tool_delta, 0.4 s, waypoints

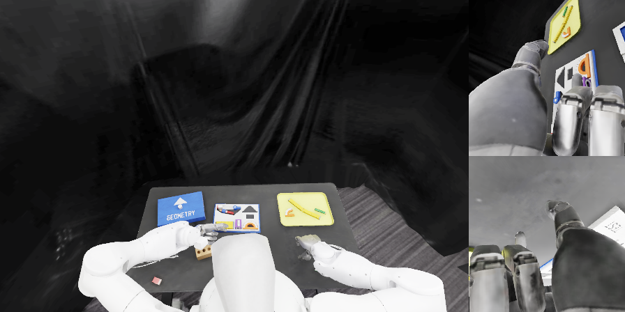R 293 1176 391, -8 100 0, -9 -1 -100, 47, tips -50 -69 201, -48 -125 200, -22 -77 99, -3 -78 93, 16 -85 82. L -76 1044 450, 98 16 6, -17 98 10, 52, tips -55 62 200, -54 124 199, -28 75 100, -8 77 94, 9 86 86. Camera 1231, -2 75 66, 100 3 0

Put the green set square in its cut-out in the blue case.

R626559493502509521503t500500500i500500500 L500500500500500500503t500500500i500500500r500500500
